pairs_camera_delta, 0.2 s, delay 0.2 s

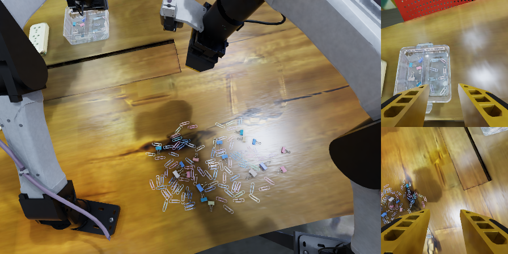R 4 -160 459, -47 23 85, 14 -93 33, 44. L -305 -384 665, -12 -25 96, 99 -13 9, 43. Camera 563, -7 -37 -92

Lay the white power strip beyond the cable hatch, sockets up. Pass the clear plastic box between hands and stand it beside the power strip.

done
